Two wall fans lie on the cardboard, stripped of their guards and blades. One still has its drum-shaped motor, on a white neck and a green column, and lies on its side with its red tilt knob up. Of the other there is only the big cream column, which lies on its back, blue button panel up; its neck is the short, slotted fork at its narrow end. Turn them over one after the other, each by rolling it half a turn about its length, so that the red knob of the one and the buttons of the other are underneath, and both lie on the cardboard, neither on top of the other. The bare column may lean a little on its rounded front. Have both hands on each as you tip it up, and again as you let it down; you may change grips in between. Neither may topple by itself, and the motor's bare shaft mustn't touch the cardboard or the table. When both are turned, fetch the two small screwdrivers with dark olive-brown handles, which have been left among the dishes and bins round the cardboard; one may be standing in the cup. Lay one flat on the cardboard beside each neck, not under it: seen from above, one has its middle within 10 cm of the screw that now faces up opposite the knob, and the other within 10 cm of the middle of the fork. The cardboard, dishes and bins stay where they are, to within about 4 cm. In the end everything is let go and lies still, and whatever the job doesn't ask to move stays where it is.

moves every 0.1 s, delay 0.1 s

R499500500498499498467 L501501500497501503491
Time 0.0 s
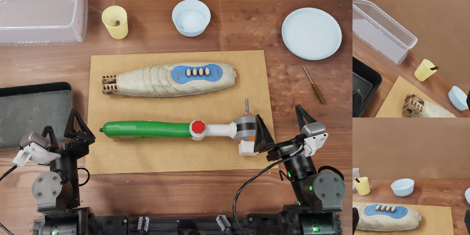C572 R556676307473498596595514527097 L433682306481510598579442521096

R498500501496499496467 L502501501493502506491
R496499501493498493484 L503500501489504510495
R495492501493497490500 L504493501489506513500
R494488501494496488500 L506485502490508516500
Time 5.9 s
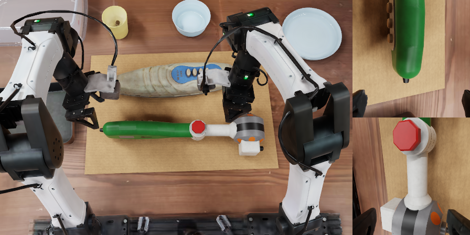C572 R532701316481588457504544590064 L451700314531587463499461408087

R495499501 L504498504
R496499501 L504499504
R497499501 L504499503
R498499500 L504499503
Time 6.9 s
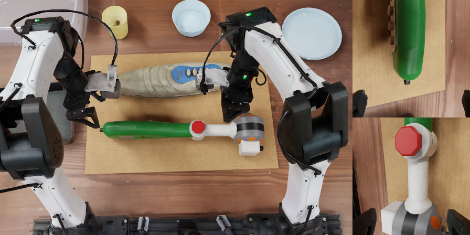C572 R530701316479588457503545589064 L452700315533587463499461408087

hold
hold
hold
R499513498497499500500 L503514497496499500500
R498525496494499500500 L505529493492499500500
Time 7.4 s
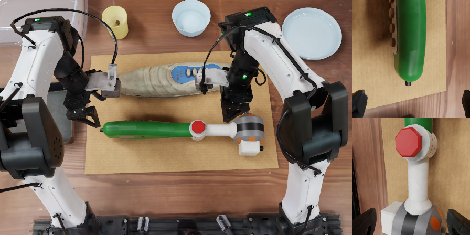C572 R530701316479587456502545589064 L452700315533587463498461408087

R498525496494499500500 L504529492492499500500
R498530491492499500500 L505533485488498500500
R498533489491499500500 L506535484488497501500
R499528489492499500500 L506530486489497501500
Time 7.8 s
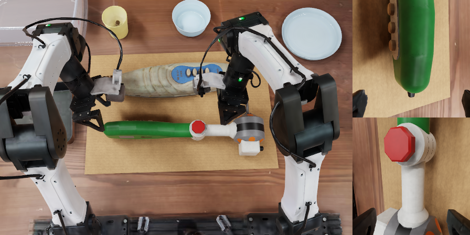C572 R529711315480584449501552585064 L454712313534582454497452412087

R499529486490499499500 L507530483487496501500
R498527485491498500500 L507529483488496501500
R497527485491498500500 L507528482487496501500
R498525484492499500500 L507525481488497501500
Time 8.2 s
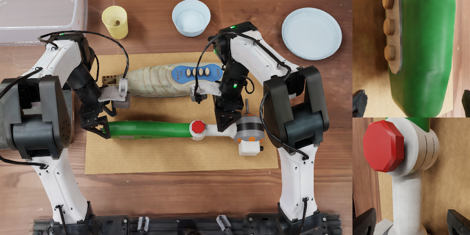C572 R528718312481579442500559581064 L456720310535577447498444417087

R499520486493499500500 L506520483490497501500
R500517487494500500500 L505516485491497502500
R501513489495500500500 L503511488493497502500
R501511490496500499500 L503514486492497502500
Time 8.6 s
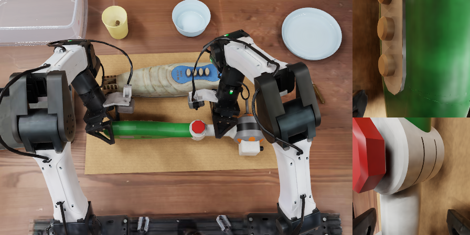C572 R527724309481575437499564577064 L457723308536574443500440420087

R501510490496499499500 L503516485492498502500
R501512490496499499500 L504518483491498501500
R502511491497500500500 L503519483491499501500
R502511490496500500500 L504519481490499501500
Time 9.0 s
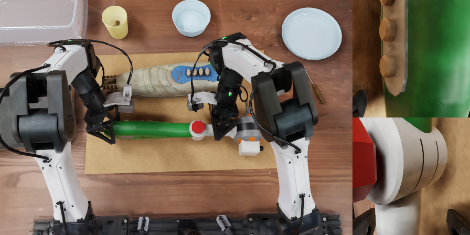C572 R527724308481575436499565576064 L457723308536574443500439421087

R502512489496500499500 L504520480489499501500
R502512489496499499500 L504522482490499501488
R503512489496499499500 L504523484490499501488
R503512490496499499460 L502522483490500502460
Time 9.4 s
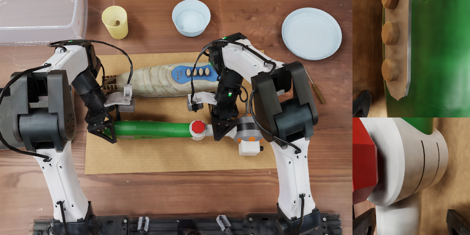C572 R526724308481574436498565576064 L458724308538573443501439421075

R503512490496499499460 L500520483490500503460
R503511493498499499460 L500519488493500503460
R503514498501499499469 L500519488494501503460
R503514498501499499469 L500519488494501503460
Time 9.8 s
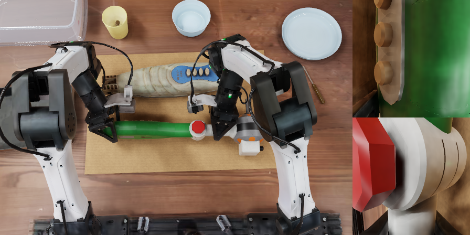C572 R526723306481571432499569573032 L458723306538571441500436423061

R503514498501499499469 L500519488494501503490
R503514498 L500520488494501503490
R503514498 L500519488494501503490
R503514498 L500519488494501503490
R503514498 L500519488494501503490
R503514498 L500519488494501503490
R503514498 L500519488494501503490
R503514498 L500519488494501503490
R503514498 L500519488494501503490
R502504500505502499490 L500508494498503503490
R500495502510504498490 L499497501503506503490
R501490504517503498490 L500497502511505502490
R502486508524501497490 L500497503518502502490
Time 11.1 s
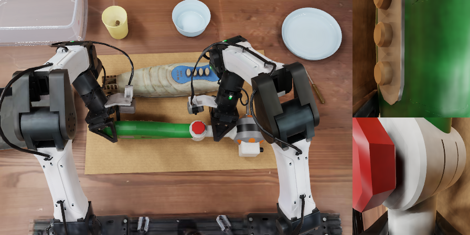C572 R526723305479574436502566575032 L458723307536573442498438421061

R502482512528498497490 L501495499522499501490
R503479516530497497490 L502494500524497501490
R503479516530496498490 L502494499523496500490
R504479514529496499490 L503495497522494499490
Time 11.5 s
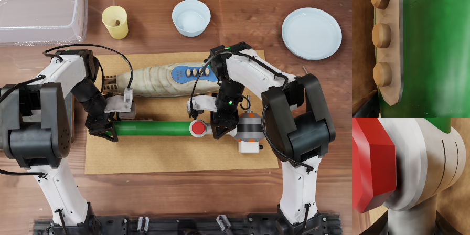C572 R527723310484591462500538592032 L459725309537587468499466406061

R504479511528495499490 L503495494521493499490
R503478511528494499490 L503496493522492498490
R503478512528494499490 L503496494522492498490
R503479513529494500490 L503496495522492497490
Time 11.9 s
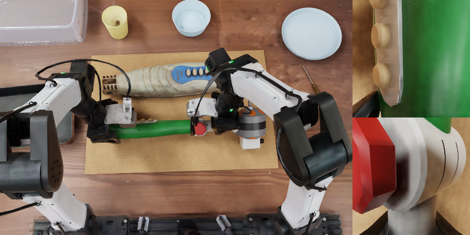C572 R528723312488598482495517598032 L460726308538592490503488401061

R503481512529495500490 L502496497522492497490
R503482512529494500490 L501497498523492498490
R502484511530494501490 L501497498523493498490
R502486511530494501490 L501497499523493498490
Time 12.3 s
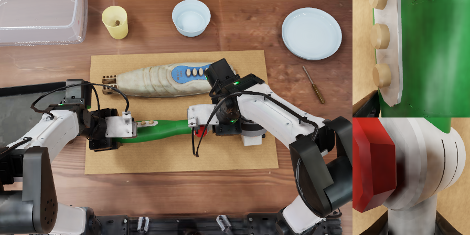C572 R528721313488599508491491599032 L460727308539590517508515401061

R503488507529495500490 L499495497523494498490
R503490505529496499490 L497492494522494498490
R503492502530497499490 L496489491523495499490
R504494500530499498490 L495487490523497499490
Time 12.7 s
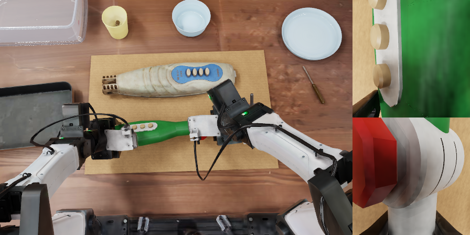C572 R527719313482591538487460591032 L459726307536581546510545411060

R506497498529500497490 L496489487522498498490
R510500496528502497490 L498490486520499497490
R513502496525503496490 L501493486512501496514
R517504496521505495490 L504496487505503495506
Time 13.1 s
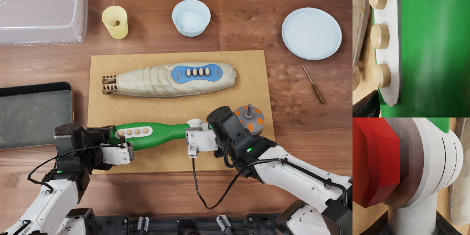C572 R524718312476577559487437577032 L456723305533572562510562422062

R519505497516506493490 L506498489502503494505
R520503498513507495490 L503496494503502496500
R519502500509508495490 L500490496504501497512
R519502501505508495490 L498487496504500498512
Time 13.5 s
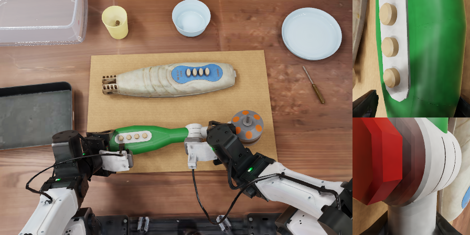C572 R524719310476569568485428568032 L458723301538572559510560420073

R519502502504508496490 L499490502500500498518
R518502502504507496490 L500494510495500499513
R518503502503507496490 L501497517489500499511
R518503502503507496490 L502501518484500499506
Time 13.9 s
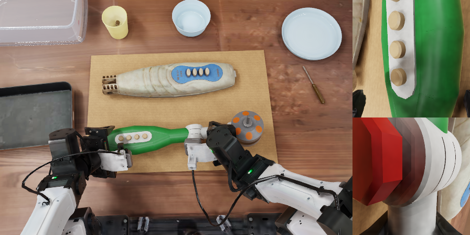C572 R524719310476568569485427567032 L458722302541575552510553416093

R518504502503507496490 L503503516482500499500
R518504502503507496490 L502504513482499500500
R518505502503507496490 L500505507482499500500
R517505502503507496490 L499504504481499501500
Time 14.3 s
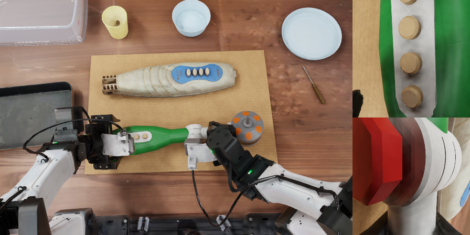C572 R524719310476568569485427567032 L461725304544586526507526404096

R517506501503507496490 L497502504481499501500
R517506501502507496490 L497500506482499501500
R518506501502506496490 L496501506483500501500
R517507501502506496490 L496503505482501501500
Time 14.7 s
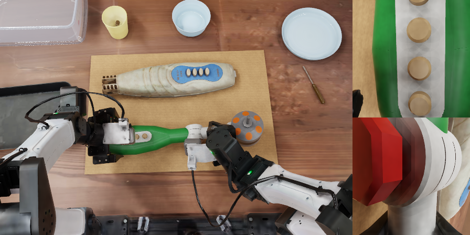C572 R524719310476567570485426566032 L461725304546589506506504400096

R517507501502506496490 L497507503484501502500
R518508501501507496490 L497509501487501502500
R518507499501507496514 L497506498491501502500
R518506498501507496513 L496503496493501502500
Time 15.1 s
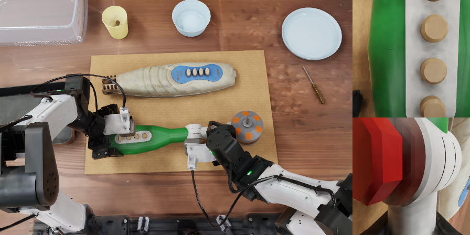C572 R524720310477567570485426566038 L461727303547587487504483401096

R518506499494507495523 L496501497497501502490
R516504501489507496512 L496502499499501502490
R508497507485508500506 L496502500500500502460
R505495509483508502500 L496502502501500503460
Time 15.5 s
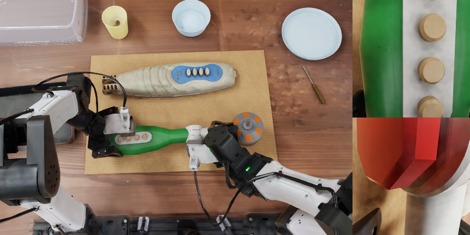C572 R527723308485580558481440578055 L461727302547587484504479402078

R504496510481509502500 L496502503502500503460
R504496510481509502500 L496502503502500503460
R503496509481509502500 L495502503502500503460
R503496507481508502500 L495502503502500503490
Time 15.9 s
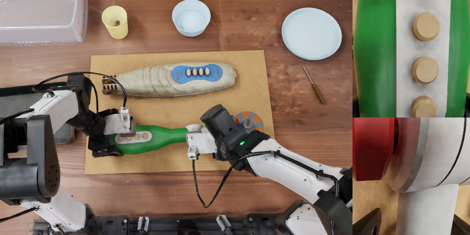C572 R528723309490593535485464592055 L461727302547587484504479402078

R501497506481507502500 L495502502502500503490
R500497505481507502500 L495502502502500503490
R499498504480506502500 L495502502501500503490
R498498503480506502500 L495502502501500503490
